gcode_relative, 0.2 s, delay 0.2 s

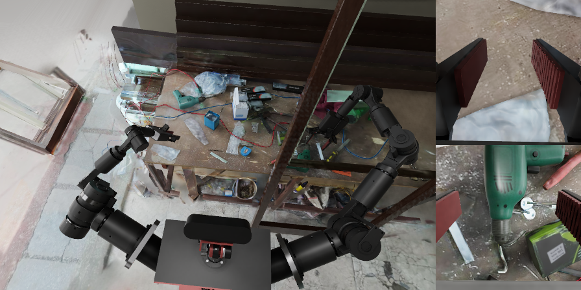R 534 -471 149, -23 21 -95, 23 96 15, 84. L 557 287 87, 47 -31 -82, -52 -86 3, 42. Camera -127 1 1255, 48 3 -87, 9 -100 2

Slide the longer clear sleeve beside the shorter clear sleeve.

T1 G91 G1 X0.0 Y0.0 Z0.0 A0.0 B0.0 C0.0 S85.2
T2 G91 G1 X26.9 Y-21.3 Z-1.7 A-2.2 B-4.7 C-5.5 S40.2
